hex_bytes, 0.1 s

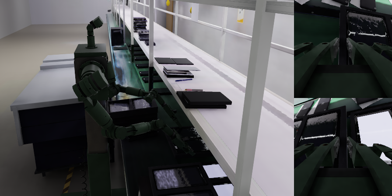R 297 994 1685, 64 72 26, 15 21 -97, 22. L 259 993 2088, 60 80 -3, 14 -14 -98, 21. Camera 1087, 0 34 94, 100 0 0

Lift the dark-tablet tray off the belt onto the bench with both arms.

782878756800800800FFF7538817877F98247FEFFF
